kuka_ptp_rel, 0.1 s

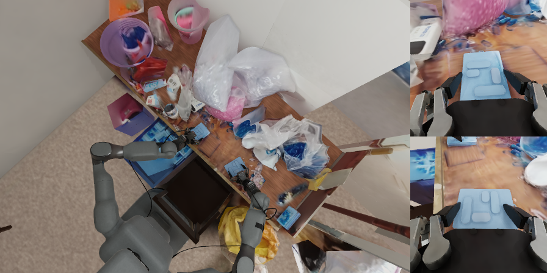R joints 21 54 -78 56 64 -5 -50, 647 -86 15, 20 69 -70, 96 -27 1, 96. L joints -7 -33 60 -97 -100 19 -35, 646 255 15, 71 -8 -70, -11 -99 0, 88. Camera 504 63 1436, 11 10 -99, 70 -71 1

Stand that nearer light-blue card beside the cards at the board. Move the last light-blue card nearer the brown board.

R: PTP_REL {A1 -0.02, A2 -0.05, A3 0.01, A4 0.04, A5 0.03, A6 0.13, A7 0.06}
R: GRIP(54.5)
L: PTP_REL {A1 0.03, A2 0.02, A3 -0.05, A4 -0.02, A5 0.04, A6 -0.03, A7 0.02}
L: GRIP(47.9)
